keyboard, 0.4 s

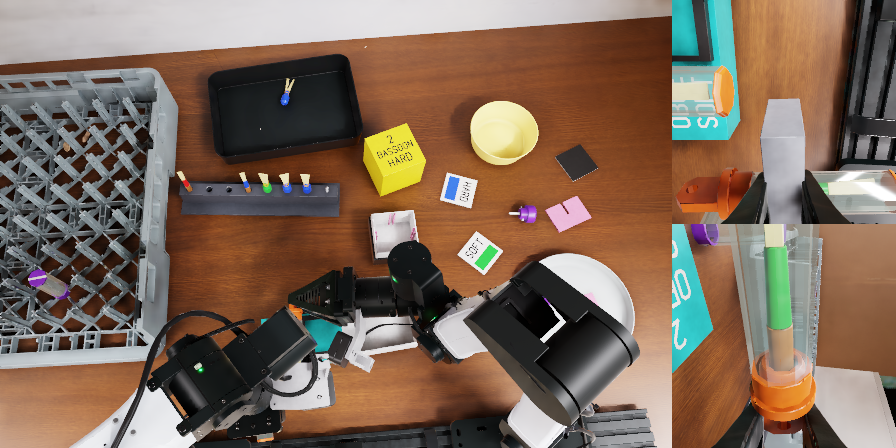R -65 807 192, -98 18 1, -18 -98 2, 19. L -101 783 57, 12 99 2, 14 1 -99, 16. Camera 915, -1 93 36, 100 1 0

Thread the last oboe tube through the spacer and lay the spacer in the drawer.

R> x4 L> x16
